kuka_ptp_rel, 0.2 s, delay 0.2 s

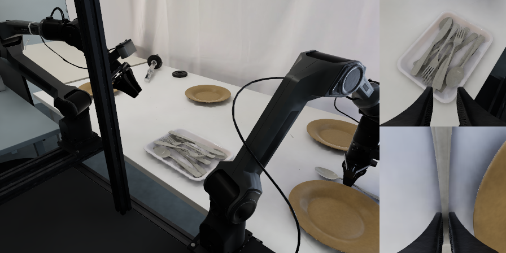R joints -21 128 -86 4 56 67, 387 -444 25, -1 2 -100, -100 0 1, 6. L joints -67 36 -33 7 47 -13, 114 128 219, 39 -56 -74, -82 -57 0, 25. Camera -320 -487 510, 65 58 -49, 67 -74 0

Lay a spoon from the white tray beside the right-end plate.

R: PTP_REL {A1 0.05, A2 0.09, A3 -0.11, A4 -0.16, A5 0.20, A6 0.21}
R: GRIP(20.4)
